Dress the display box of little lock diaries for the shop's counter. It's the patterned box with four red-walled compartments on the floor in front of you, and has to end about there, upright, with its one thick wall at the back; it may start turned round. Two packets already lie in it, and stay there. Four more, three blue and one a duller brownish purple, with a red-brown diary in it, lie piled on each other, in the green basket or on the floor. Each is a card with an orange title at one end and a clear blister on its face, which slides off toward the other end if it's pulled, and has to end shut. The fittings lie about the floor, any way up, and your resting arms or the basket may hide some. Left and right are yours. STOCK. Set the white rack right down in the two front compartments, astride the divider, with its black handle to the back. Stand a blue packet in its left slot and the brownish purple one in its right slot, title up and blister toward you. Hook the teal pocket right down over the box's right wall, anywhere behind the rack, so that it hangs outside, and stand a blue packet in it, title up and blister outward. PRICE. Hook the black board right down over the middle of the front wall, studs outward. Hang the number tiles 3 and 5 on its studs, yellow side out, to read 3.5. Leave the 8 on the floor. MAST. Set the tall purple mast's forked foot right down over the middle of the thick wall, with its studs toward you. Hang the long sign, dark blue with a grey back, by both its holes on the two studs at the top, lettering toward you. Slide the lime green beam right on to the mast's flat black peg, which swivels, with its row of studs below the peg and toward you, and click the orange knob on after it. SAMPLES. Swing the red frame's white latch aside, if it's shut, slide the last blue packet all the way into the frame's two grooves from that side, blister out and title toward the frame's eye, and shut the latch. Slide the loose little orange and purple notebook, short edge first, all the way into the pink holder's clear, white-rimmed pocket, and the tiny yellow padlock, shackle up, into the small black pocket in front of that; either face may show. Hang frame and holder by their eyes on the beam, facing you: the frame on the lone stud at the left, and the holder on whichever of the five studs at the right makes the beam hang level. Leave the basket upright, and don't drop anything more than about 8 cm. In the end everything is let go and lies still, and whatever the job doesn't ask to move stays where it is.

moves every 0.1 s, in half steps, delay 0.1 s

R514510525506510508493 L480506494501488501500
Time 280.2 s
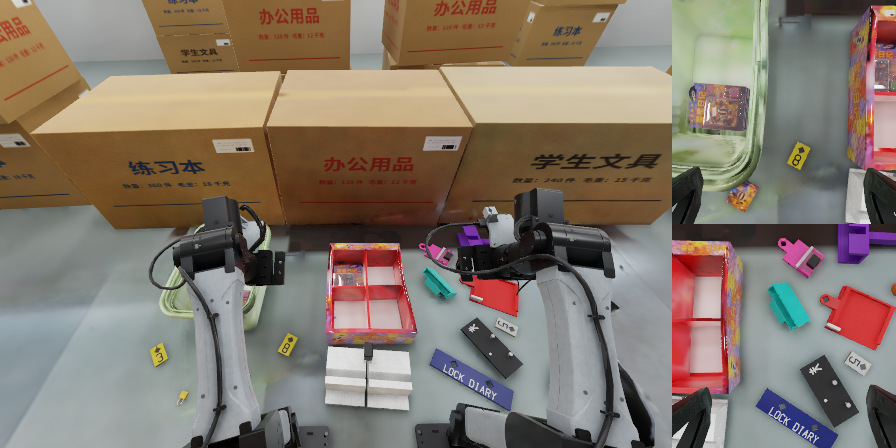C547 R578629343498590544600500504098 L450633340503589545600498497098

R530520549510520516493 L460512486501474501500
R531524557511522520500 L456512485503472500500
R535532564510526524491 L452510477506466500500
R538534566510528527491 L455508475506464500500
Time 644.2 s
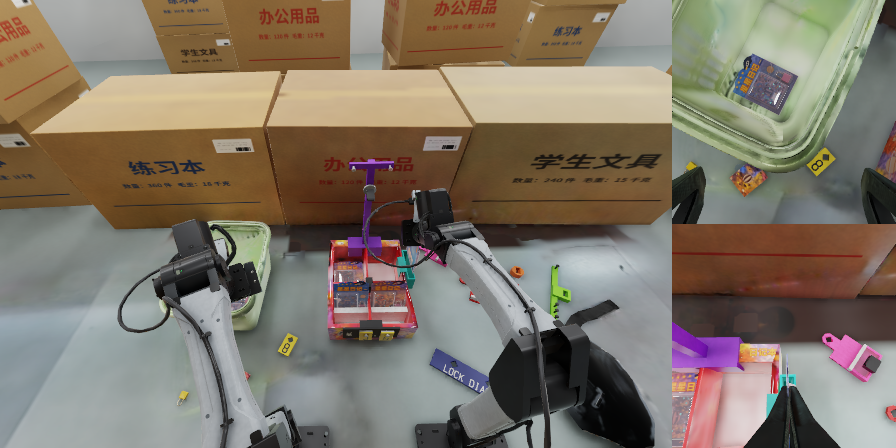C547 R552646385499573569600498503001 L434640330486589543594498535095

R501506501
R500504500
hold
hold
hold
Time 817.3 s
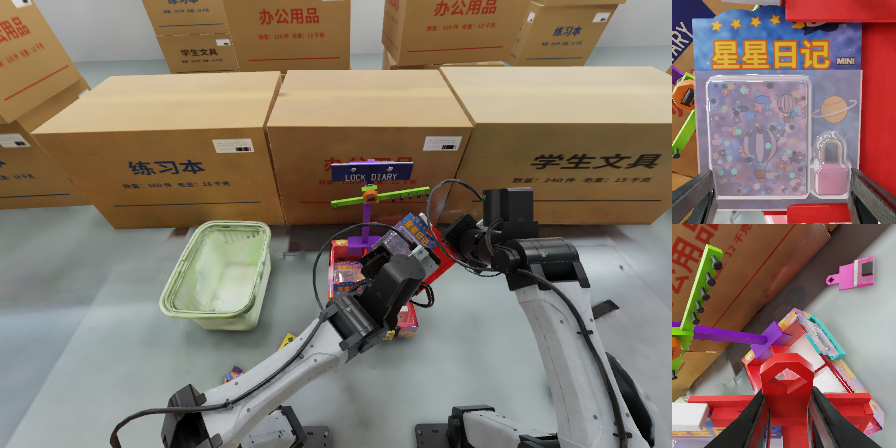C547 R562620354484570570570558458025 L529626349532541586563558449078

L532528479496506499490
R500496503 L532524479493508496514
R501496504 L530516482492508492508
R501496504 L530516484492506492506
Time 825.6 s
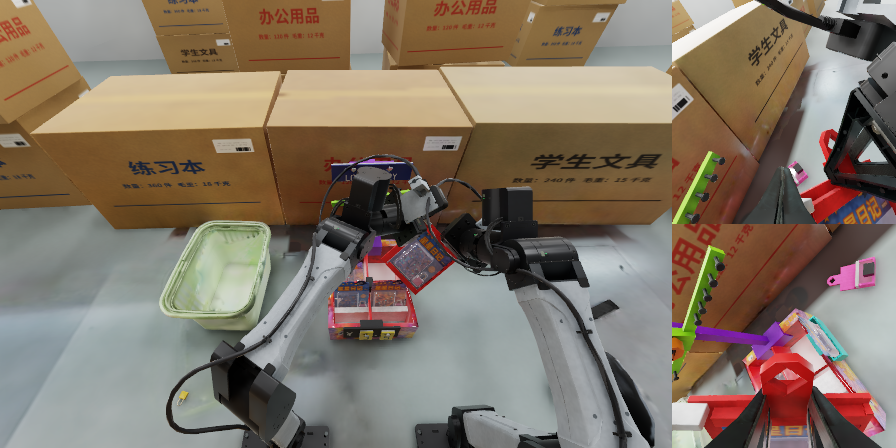C547 R562620354485570570570558458025 L549604363588529537525537411000

L472510500504500499500
L476516490
L480516480
L486506475506500497500
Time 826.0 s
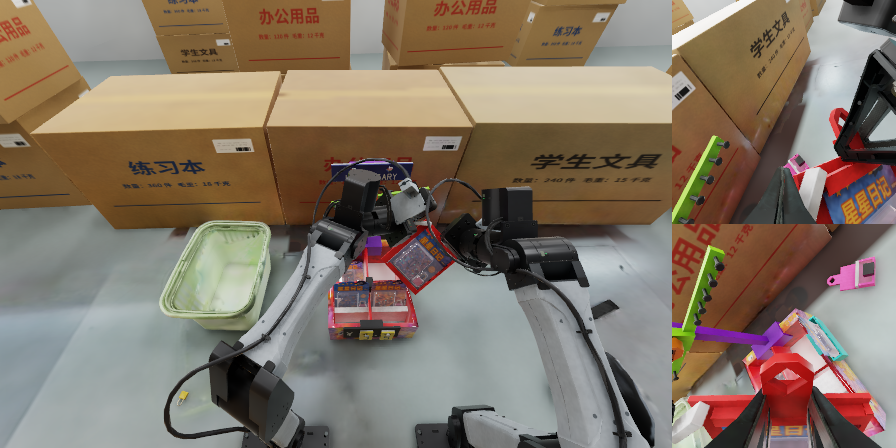C547 R562620354485570570570558458025 L545610365588531537526535410000

L487500473510500496500
L493502470507500496500
L500508469506500497500
L504504473
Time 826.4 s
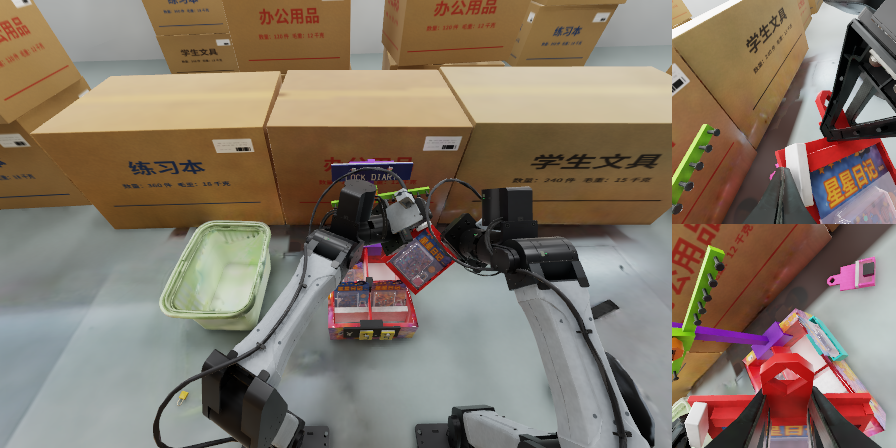C547 R562620354485570570570558458025 L544612362588530537526536410000

L506500477503502497500
L499498484501500499500
L492498492500498500500
L490486479
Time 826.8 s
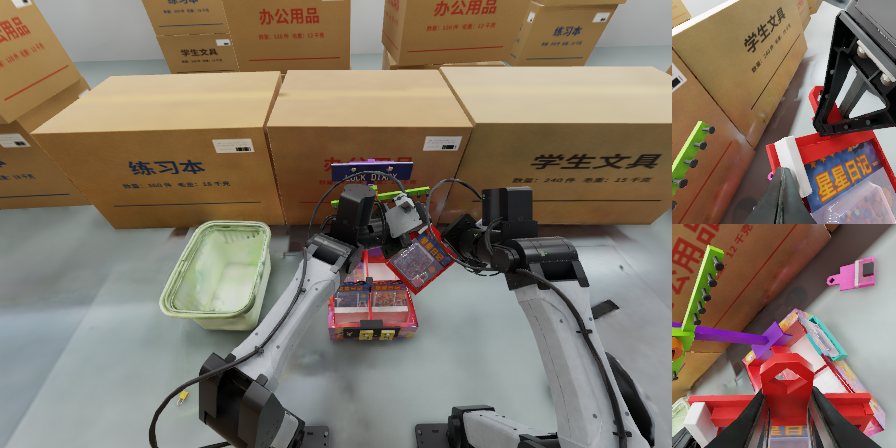C547 R562620354485570570570558458025 L544613361588530537526536410000

L489472466
L490458451
L490446445504498499500
L494448449507500496500
L496460459506498497500
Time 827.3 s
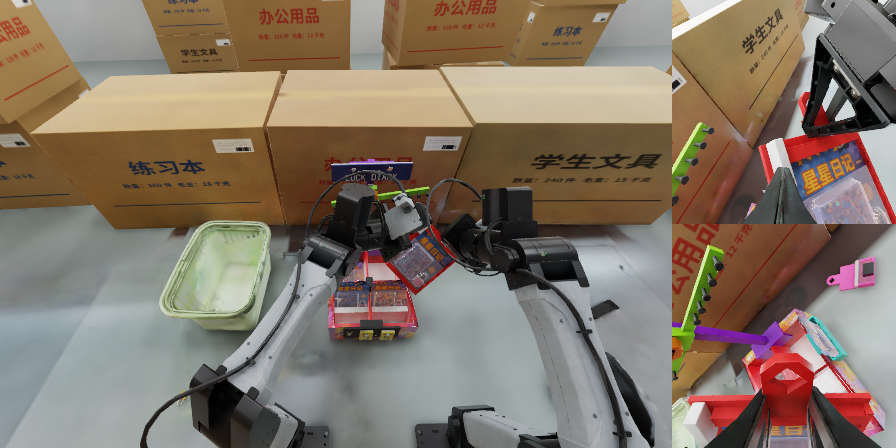C547 R562620354485570570570558458025 L543608355588530537525537410000

L496476476
L499486484
L499488487
L499486487
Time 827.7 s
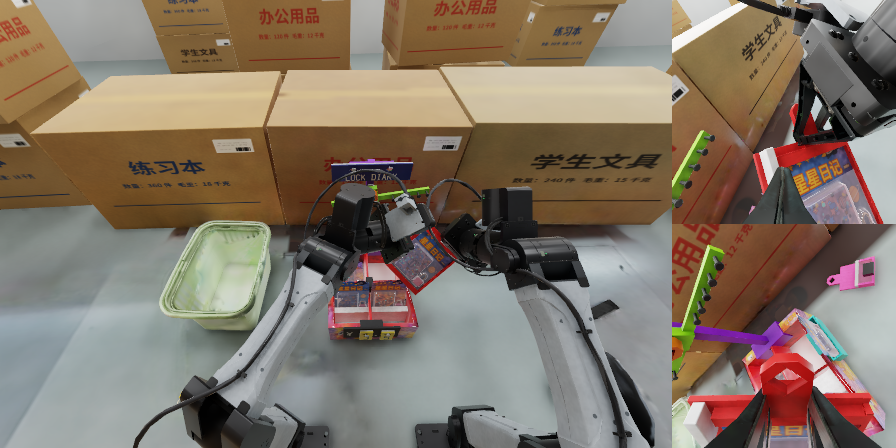C547 R562620354485570570570558458025 L543607354588530537525537411000

L497484489
L497484489
L497484489
L497484492
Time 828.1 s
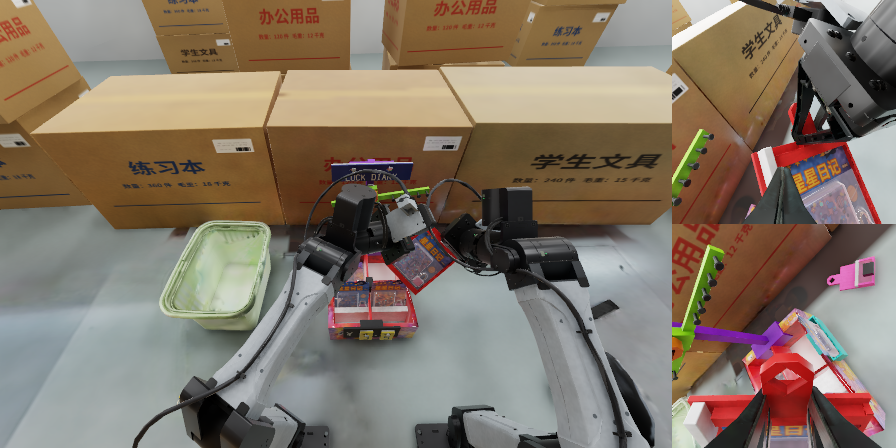C547 R562620354484570570570558458025 L543606353588530538526537411000

L499490496
hold
L501504501
L501506501
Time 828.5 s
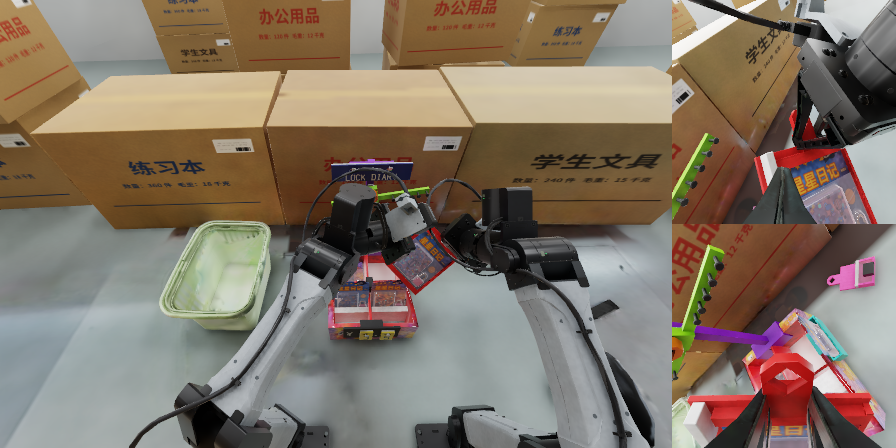C547 R562620354484570570570558458025 L542604352588529539527538411000

L501506501
L501506501
L501504501
L501506501
L501506501
L500504500
L501506501
L501504501
L500504500
L500504500
L500504500
L500504500
L500504500
L501504501
L500504500
L472512500490490501514
L442522499483480503512
L434520496480476503509
L418514494477468503516
L414514493477466503516
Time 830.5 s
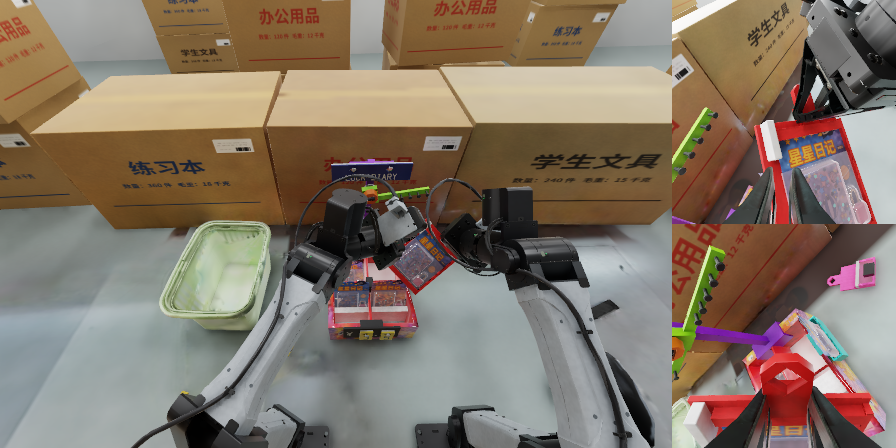C547 R562620354484570570570558458025 L535608351584533543533531411019

L424520494477468503508
L421530494473466504516
L417534493470464504515
L425532493475466506508
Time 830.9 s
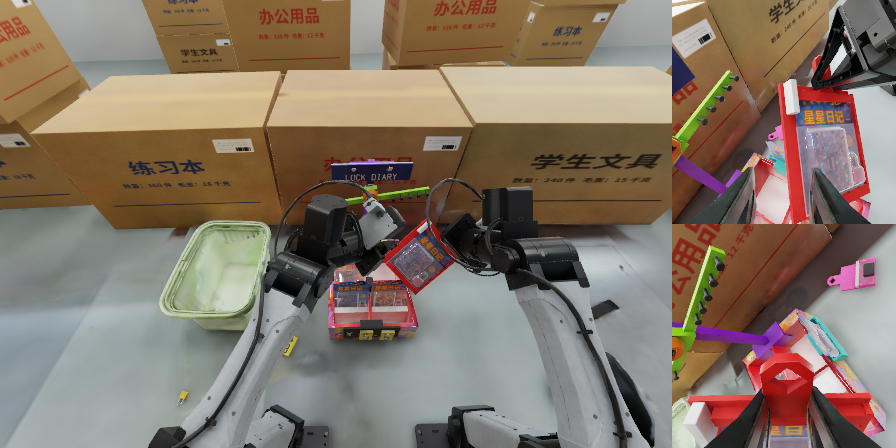C547 R562620354484570570570558458025 L523611350576540551546522414042

L419532490475464506515
L417534487472462506515
L425532490476466504508
R514492508506506494490 L419532487475464503515
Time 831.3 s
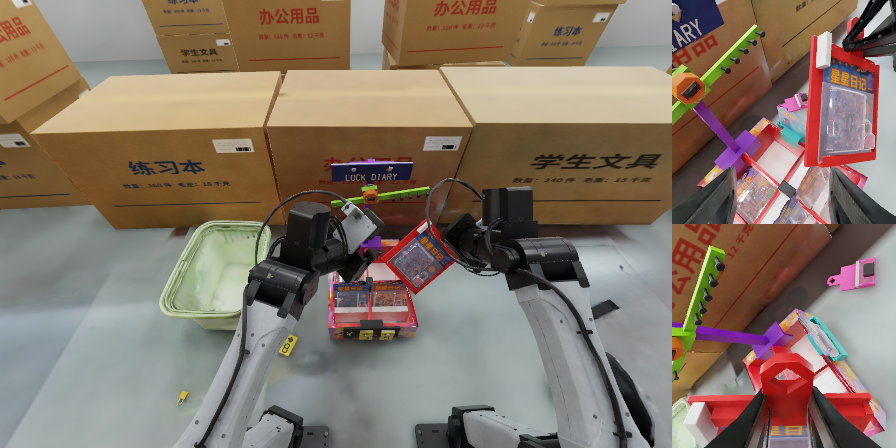C547 R562620354484570570570558458025 L511615349566548558560513421057

R525484517511512489490 L417532485475460503515
R525484517510512490490 L429524489480468503508
R496484527516506482490 L429524486480466503515
R463484537521500473490 L426528486479464501515
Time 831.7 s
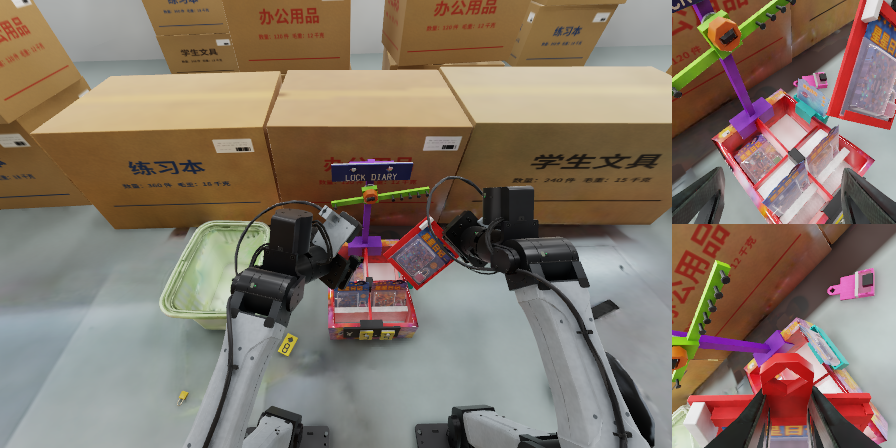C547 R563618356489567574570558458025 L500619347556554562571507430078

R459488535520498475490 L434524487480468503508
R460496542521502473490 L431524485482466501512
R462502550524506470490 L431524485480464503512
R463506548523506472490 L434518485484466501507
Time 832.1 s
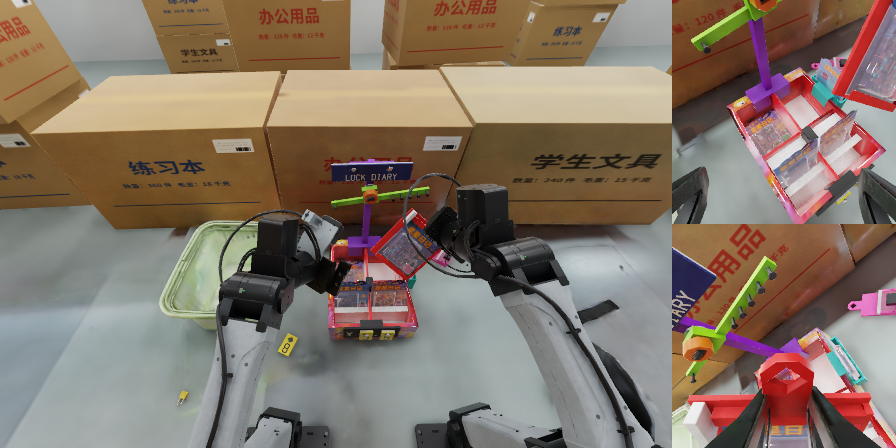C547 R552614360491558581578555470025 L490623345546561565581501442097

R455508554523506472490 L435518483483466503500
R453504555525508472490 L434518482484466501500
R452504554527508473490 L435518483484466501500
R444508551525508475490 L435514483484466501500
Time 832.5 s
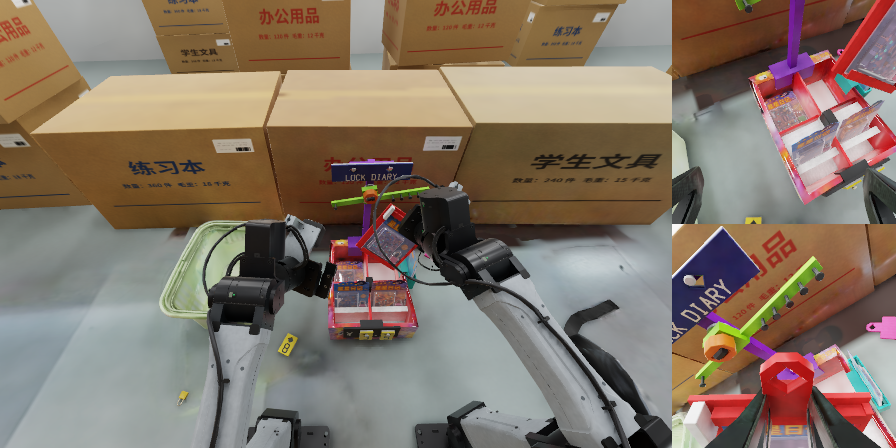C547 R540614365493549587584549479025 L480626343535566566590497456097

R445510552527510476490 L436514482484466501500
R436512552527510476490 L435514483484466501500
R460514540520510480490 L452506486490474501500
R462516538520508480490 L453504487492474503500
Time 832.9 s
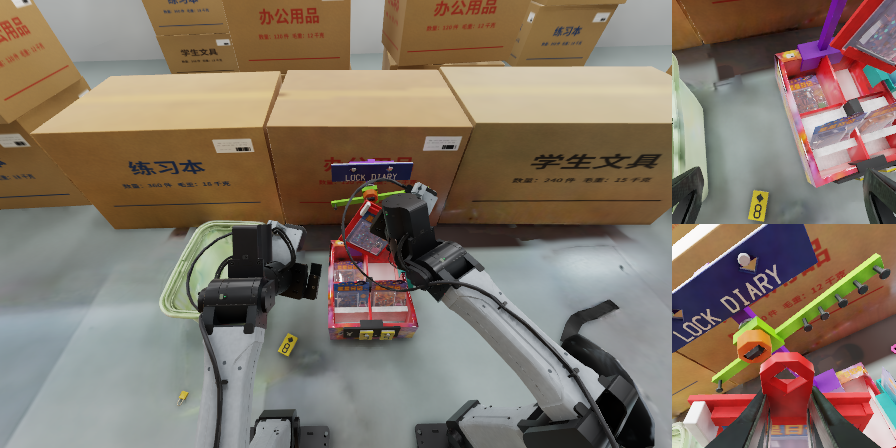C547 R528615371496539592589544486025 L472630341525572565595494470097

R455516537520506480490 L450504487490474504500
R436524541520504477490 L441506486489468503500
R443530534514504480490 L450502487492474503500
R449542531511502475490 L449504489489474503500
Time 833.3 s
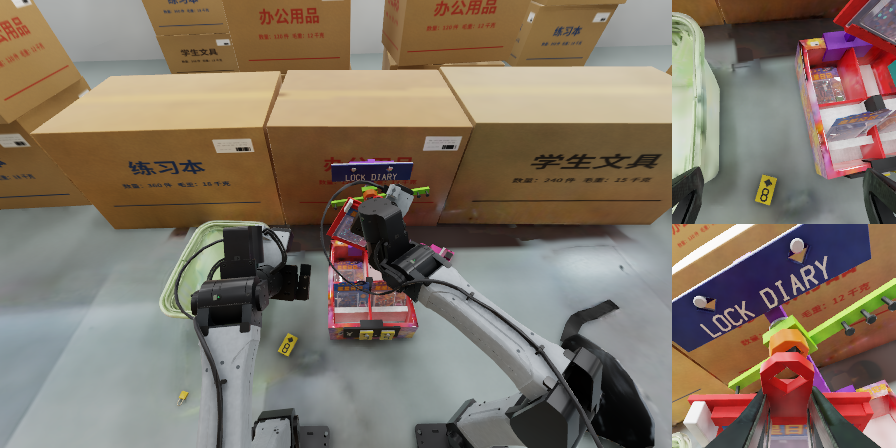C547 R518616376497530595592539491025 L465632338517575564598494482097

R452544528511500472490 L446506489489472503500
R439550527513498467490 L439508487486468503500
R452548523508498472490 L452506489489474503500
R455560514506496466490 L448506487489472503500
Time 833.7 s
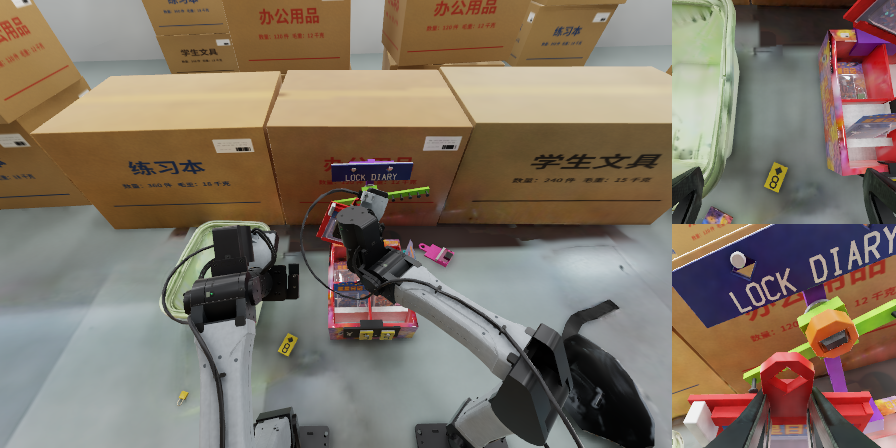C547 R508621379496525597595529497025 L458634337509579560600493494097

R460564509507496462490 L438508486486468503500
R462564504507496462490 L438506486486468503500
R463574500504494459490 L435508486486466503500
R472570497503496460490 L436510485486466503500
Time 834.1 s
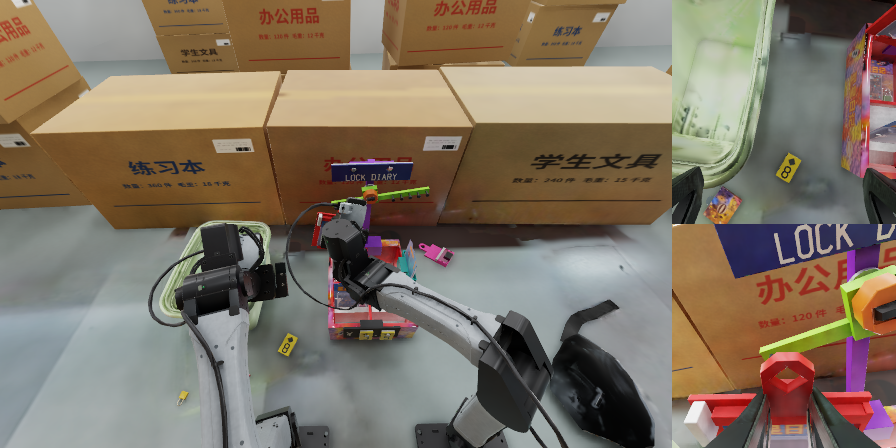C547 R501629379494523597599515503025 L450636335501583556599493508097

R479562496503498466490 L438508483486468503500
R489546506503502475490 L443506486486472503500
R500536514501504482490 L453504487489476503500
R509528520499506487490 L462502487492480503500
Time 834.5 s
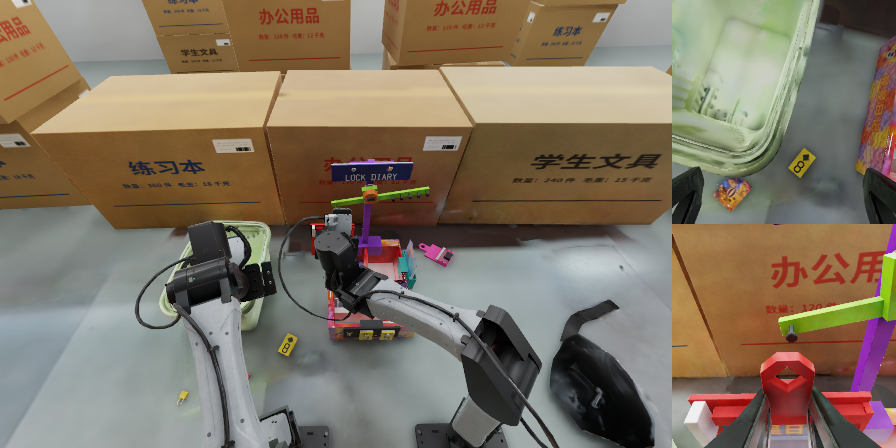C547 R497633378493521597600504507025 L442639333494587550597494522097

R510526518499506490490 L467500487492482503500
R509524517499506490490 L469498489492484503500
R509522520497506492490 L470498490493486501500
R511520523497506492490 L472498489493486501500
